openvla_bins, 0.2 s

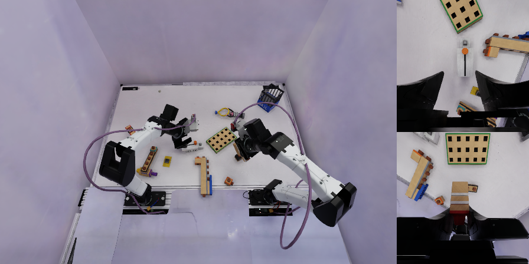R 215 93 863, -29 10 95, 80 -52 30, 31. L -71 38 975, 63 27 73, 17 87 -47, 81. Camera 953, -2 -51 -86

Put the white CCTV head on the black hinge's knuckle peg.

128 128 128 130 128 127 0 128 128 128 128 128 128 254
